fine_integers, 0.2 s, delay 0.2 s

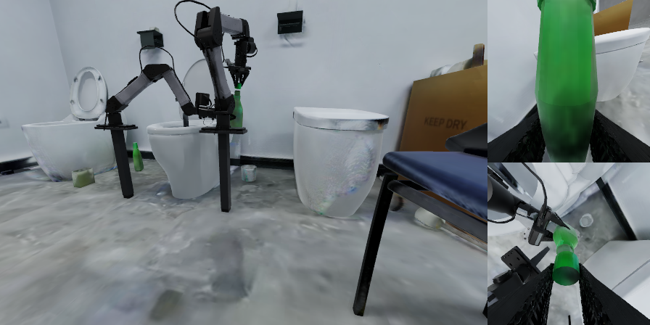R 207 -324 636, 23 18 -96, 79 -60 8, 35. L 232 -286 471, 41 -90 -13, -89 -37 -26, 47. Camera -867 -641 527, 93 25 -28, 26 -97 0
20660,-32350,63606,-27298,-13704,-4520,3489,23240,-28571,47130,15340,-13065,16059,4694

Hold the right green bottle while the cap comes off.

19948,-32272,63448,-27190,-13580,-4003,0,23279,-28673,47522,15231,-12972,16165,258
